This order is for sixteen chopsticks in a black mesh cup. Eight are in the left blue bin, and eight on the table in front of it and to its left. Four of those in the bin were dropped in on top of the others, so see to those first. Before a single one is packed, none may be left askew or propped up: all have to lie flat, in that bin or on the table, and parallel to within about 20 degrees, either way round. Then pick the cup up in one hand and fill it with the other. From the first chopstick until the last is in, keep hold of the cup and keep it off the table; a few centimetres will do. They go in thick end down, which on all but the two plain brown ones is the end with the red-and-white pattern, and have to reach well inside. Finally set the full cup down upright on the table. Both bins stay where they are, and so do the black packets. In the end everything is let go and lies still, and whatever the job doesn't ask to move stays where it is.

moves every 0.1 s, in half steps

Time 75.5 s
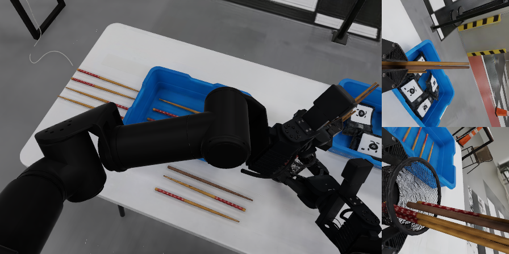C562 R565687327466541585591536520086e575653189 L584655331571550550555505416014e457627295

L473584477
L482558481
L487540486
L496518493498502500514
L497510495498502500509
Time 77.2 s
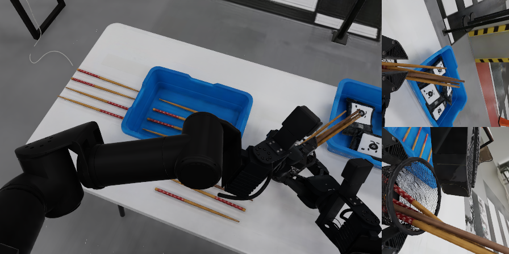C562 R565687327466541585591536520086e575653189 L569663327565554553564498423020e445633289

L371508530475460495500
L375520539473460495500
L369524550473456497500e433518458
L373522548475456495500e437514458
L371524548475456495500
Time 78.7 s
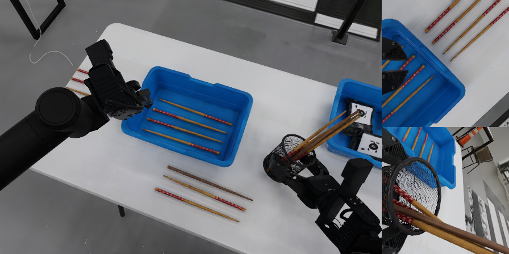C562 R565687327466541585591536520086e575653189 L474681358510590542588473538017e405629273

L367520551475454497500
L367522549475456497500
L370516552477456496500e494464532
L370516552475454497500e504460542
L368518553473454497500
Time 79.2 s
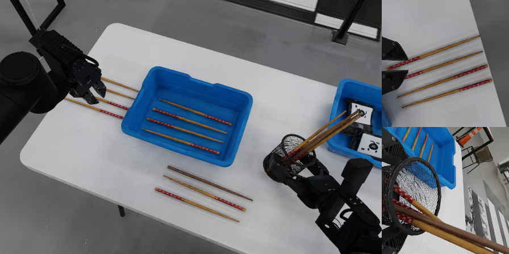C562 R565687327466541585591536520086e575653189 L440688369501598520565484575017e404622279

L402530540473454497500
L434536529475454495500
L474530515481468496500
L490516510489478498500
L504506507496490499500e509484516
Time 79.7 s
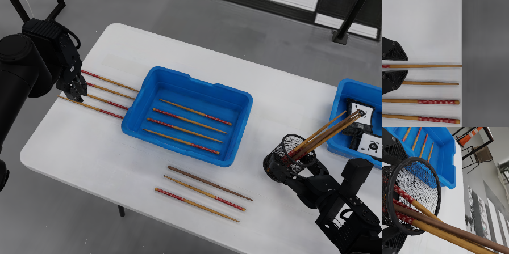C562 R565687327466541585591536520086e575653189 L425696374500600500536500593017e416620290

L500500502e497486507
L491494504
L496496503
L498496502
L498496502
L498496502
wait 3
L500516502
L499532504
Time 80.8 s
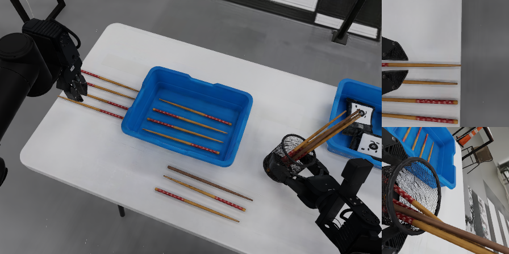C562 R565687327466541585591536520086e575653189 L425698375500600500535500594017e416618292

L502546500
L502548500
L502540498
L502530498
L500520498
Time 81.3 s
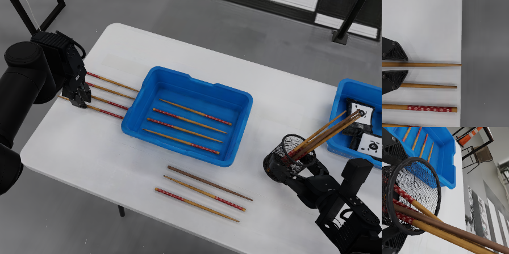C562 R565687327466541585591536520086e575653189 L425707375500600500535500594017e421619294

L502514498
L502508500500502500483
L504504499500502498483
L502502498500500500491
L502502500500500500495
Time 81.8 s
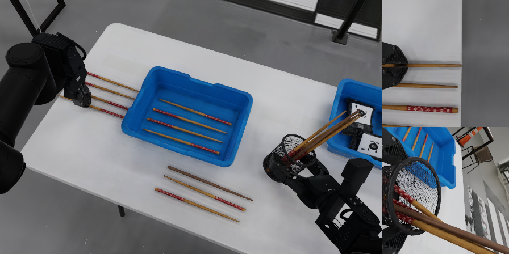C562 R565687327466541585591536520086e575653189 L425708375500600500535500594006e422619295

L502504498500500500495e496494503
L500504498500500500495
L498502498
hold
hold
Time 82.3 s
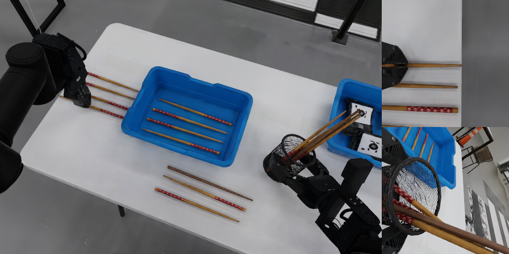C562 R565687327466541585591536520086e575653189 L425708375500600500536500593006e422618295

hold
hold
hold
hold
L498478500
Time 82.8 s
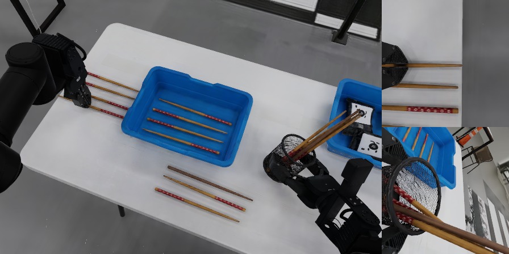C562 R565687327466541585591536520086e575653189 L425708375500600500536500593006e422618295

L498456500502502500495
L495412503504506499495
L493380504504508501495
L494364509508508500495
L499364506508510500495
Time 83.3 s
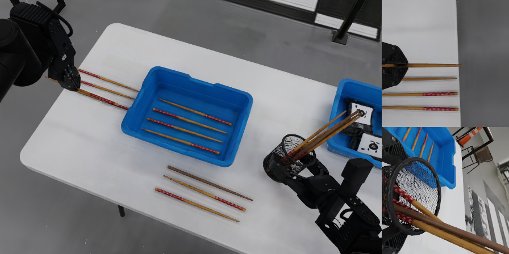C562 R565687327466541585591536520086e575653189 L424682375499600502541498591006e408612290

L535384493515520501495
L574402481521530502495
L607440463521538504495
L620462458523540504495e467472480
L626470455525540503495e477474488
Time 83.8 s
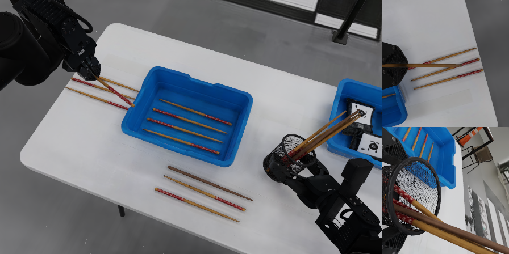C562 R565687327466541585591536520086e575653189 L444664370501598519562484577006e398606284

L621468454524540506495
L628468454523542504495
L630472454523542504495
L630470456525540501495
L632466456525540501495e529512523
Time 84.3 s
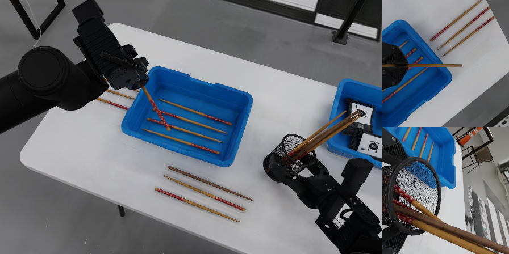C562 R565687327466541585591536520086e575653189 L475656359507591540585474545006e400608285

L630466454523540504495e536510528
L630464456525542503495
L630464456525542501495
L628464456523540502495
L628464456523540504495
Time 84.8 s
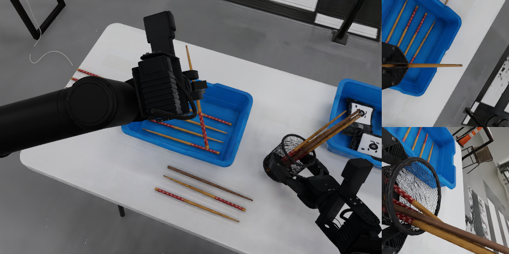C562 R565687327466541585591536520086e575653189 L511648347523580555596471501006e414613293

L630464456525540503495
L628464454525540503495e571496537
L628466454525540503495e573486537
L625464461525538503495
L626464459525540503495
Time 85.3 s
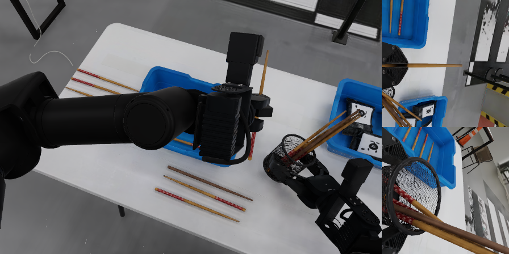C562 R565687327466541585591536520086e575653189 L545639335543568560589478461006e434613301

L626464459525540503495
L624466459525538503495
L628482475527542503495
L630498488529546504495
L605522514528540507495
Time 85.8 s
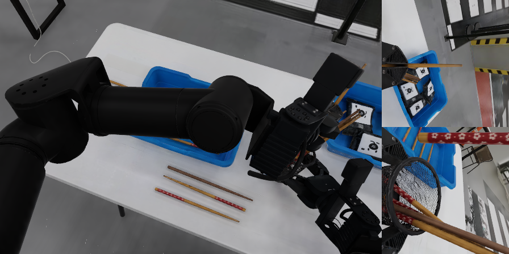C562 R565687327466541585591536520086e575653189 L575635328562556554569493428006e453609305

L585538530525536505495
L551536533517522505495
L529524521509512502495
L514506509504506501495
L501502506
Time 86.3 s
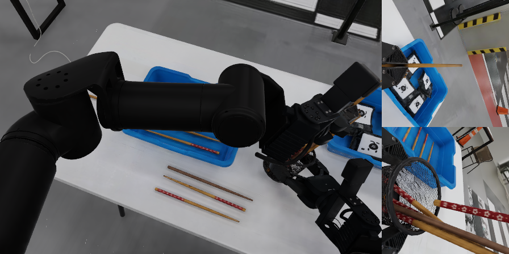C562 R565687327466541585591536520086e575653189 L589642333571551548554505416006e460606306

L502496502
hold
L500496502
L500496502
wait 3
L491520496
L484542491
L472576483
L469588478
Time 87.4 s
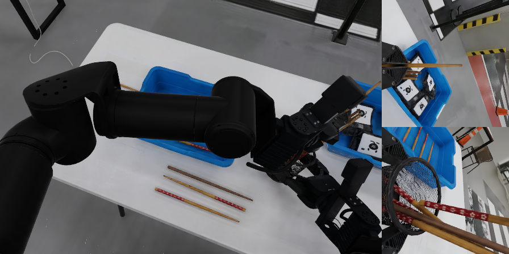C562 R565687327466541585591536520086e575653189 L586650332571550549554506416006e456610304

L469590478
L471582477
L478560482e480538482
L487540486e487528484
L496516493498500498514
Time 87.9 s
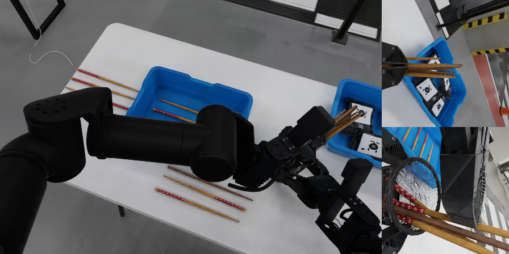C562 R565687327466541585591536520086e575653189 L580665328571551549554505416007e452618301

L497504496498500498511
L498502498500500498508
hold
L499502496
hold
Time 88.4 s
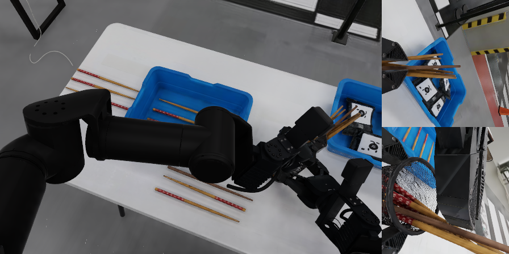C562 R565687327466541585591536520086e575653189 L580665328571551549554505416016e450619300

hold
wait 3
L484490491498496500500
L466480482494490499500
L427482494487476498500
L392490511483466497500
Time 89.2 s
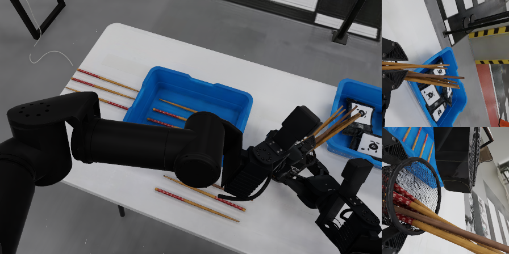C562 R565687327466541585591536520086e575653189 L572663326567553553562500421016e445620300

L380508532479460496500
L380520544477458496500
L381526550477456496500e432520467
L382524552479456496500e436518464
L381526548477456496500
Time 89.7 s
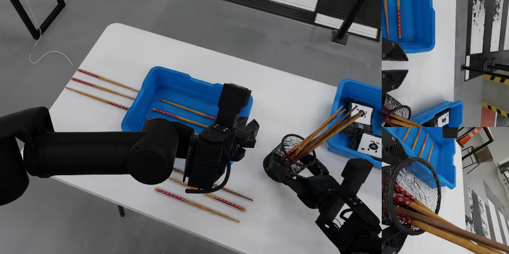C562 R565687327466541585591536520086e575653189 L537668339543564563588484456016e425623292

L378524551477456498500
L380522552479456498500
L380524552479456498500
L380526550479456496500
L376524553479456498500e459492478
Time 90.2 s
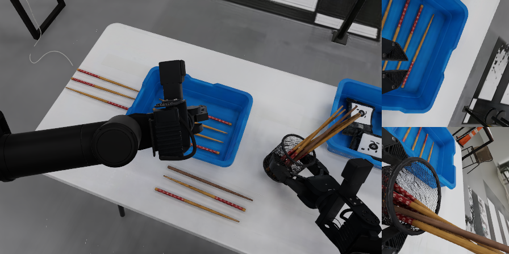C562 R565687327466541585591536520086e575653189 L509674350523575562597476494016e412620288

L374524554479456498500e466492480
L376524555479454498500
L374524555479454498500
L378522555479456498500
L374522555479456498500
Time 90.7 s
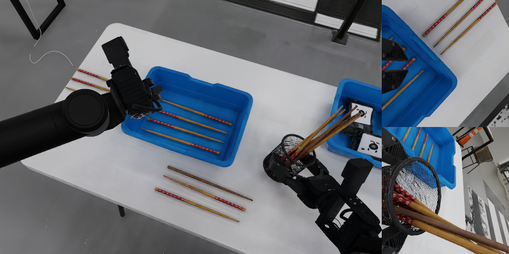C562 R565687327466541585591536520086e575653189 L475682364500588548588478541016e405617285

L376522555479454498500
L374520555479454498500
L378518555479454498500
L379518557479454498500
L383522556479454496500
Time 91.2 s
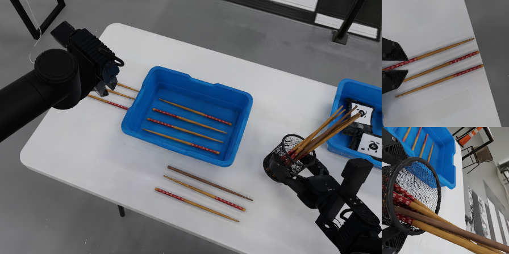C562 R565687327466541585591536520086e575653189 L443689377486596525563489577016e408615288

L407530543477452496500
L435536531477452496500
L475530517485468495500
L493518507491480498500
L498508502496490499500
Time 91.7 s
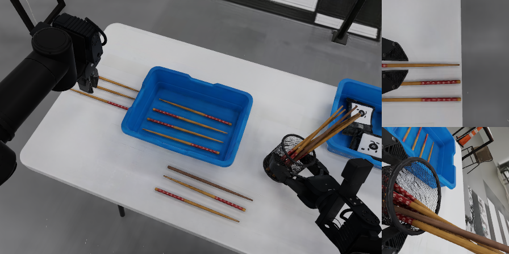C562 R565687327466541585591536520086e575653189 L431696382484598507538500593016e421615296

hold
hold
hold
hold
hold
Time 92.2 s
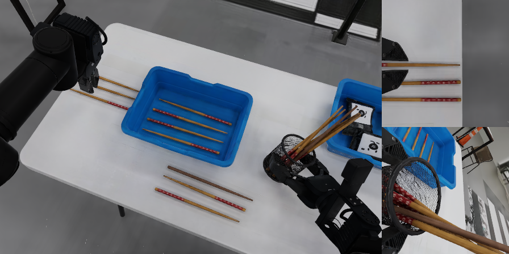C562 R565687327466541585591536520086e575653189 L431696382484599506537500593016e422615296

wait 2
L500516500
L496532501
L496544501
L494544501
L494536501
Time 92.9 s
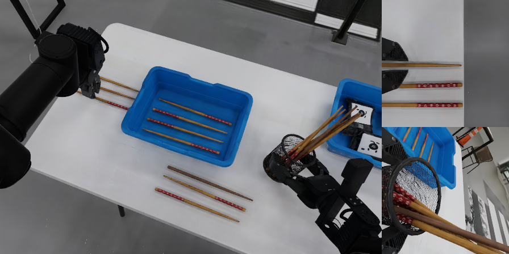C562 R565687327466541585591536520086e575653189 L430704382484599506537500593016e426617297

L494528501
L496518501
L498510500
L500504502500500502484
L502502502500500502484
